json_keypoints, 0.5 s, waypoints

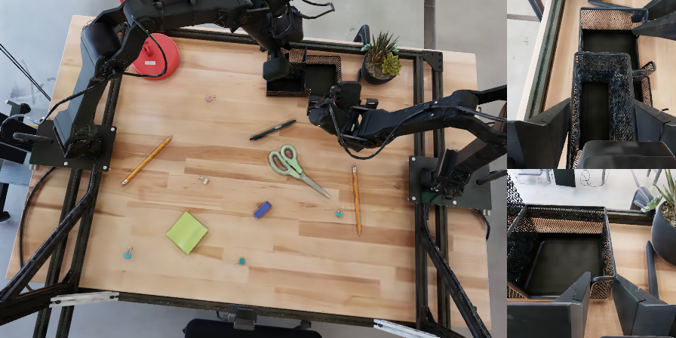R 223 -190 35, 86 6 -51, 7 -100 0, 19. L 281 -46 90, 6 -57 -82, -100 -9 -2, 49. Camera -166 6 782, 20 1 -98, 10 -99 1
{"right": {"points": [119.8, -197.5, 96.3, 221.3, -170.9, 34.9, 224.1, -209.7, 35.0]}, "left": {"points": [273.7, 22.2, 188.4, 247.2, -49.1, 89.4, 315.4, -43.2, 90.5]}}

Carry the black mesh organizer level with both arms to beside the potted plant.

{"right": {"points": [120.2, -195.9, 96.0, 220.7, -151.3, 34.5, 225.7, -227.6, 34.8]}, "left": {"points": [273.9, 22.2, 188.3, 231.9, -50.2, 89.1, 330.9, -42.1, 91.0]}}
